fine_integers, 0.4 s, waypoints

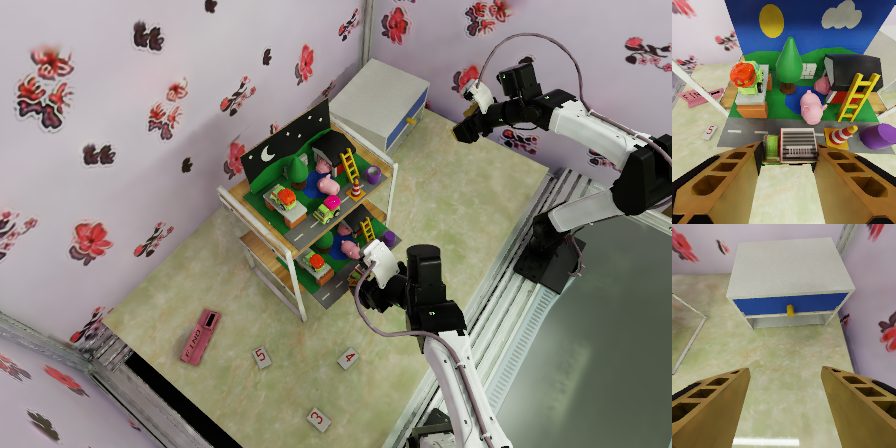R 332 -395 200, 74 1 -67, 0 -100 0, 69. L 293 116 208, 81 -11 -57, -14 -99 0, 47. Camera 119 448 1024, 31 -42 -86, -81 -59 0
33231,-39535,19976,-28691,-51,-12679,6882,29281,11553,20765,27276,-1903,14232,4693

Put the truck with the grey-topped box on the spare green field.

33231,-39535,19975,-28691,-51,-12679,6983,29837,11330,20706,27133,-1943,14272,3616
